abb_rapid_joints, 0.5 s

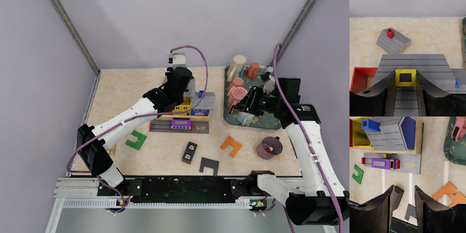R joints 0 62 67 -49 -23 22, 284 -227 248, 66 40 -63, 0 -84 -54, 28. L joints -48 96 89 -18 -41 -20, 404 24 289, 95 -7 -31, -5 -100 7, 24. Camera -110 21 863, 50 3 -87, 0 -100 -3
T_ROB_R: MoveAbsJ [-0.2,62.2,66.7,-48.7,-23.3,22.0], vmax, fine, tool0;
T_ROB_R: g_MoveTo 28.1;
T_ROB_L: MoveAbsJ [-47.8,96.2,89.2,-17.6,-40.7,-20.3], vmax, fine, tool0;
T_ROB_L: g_MoveTo 24.0;

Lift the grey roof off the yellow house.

T_ROB_R: g_MoveTo 27.9;
T_ROB_L: MoveAbsJ [-47.9,96.2,89.7,-14.9,-40.8,-20.2], vmax, fine, tool0;
T_ROB_L: g_MoveTo 0.0;
